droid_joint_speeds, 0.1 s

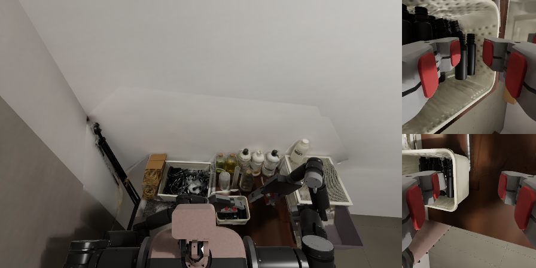R joints -45 68 -103 118 74 -130 -121, 355 -334 154, 4 37 -93, 0 -93 -37, 95. L joints -108 -120 163 -80 -9 64 -83, 343 -227 83, 16 -74 -66, -3 -67 74, 39. Camera -126 -27 1223, 69 2 -73, 0 -100 -2

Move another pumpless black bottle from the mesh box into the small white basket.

[0.00, 0.00, 0.00, 0.00, 0.00, 0.00, 0.00, 0.11, -0.06, -0.17, -0.04, -0.27, 0.05, 0.50, -0.15, 0.64]
